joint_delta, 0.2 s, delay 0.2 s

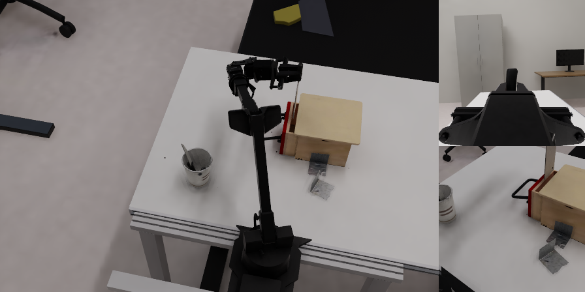R joints 20 45 -24 -96 113 109, 405 -1 227, -2 -97 24, -100 2 -3, 13. Camera -529 -17 1118, 60 13 -79, 21 -98 -1

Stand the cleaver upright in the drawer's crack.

R496536500519505533487
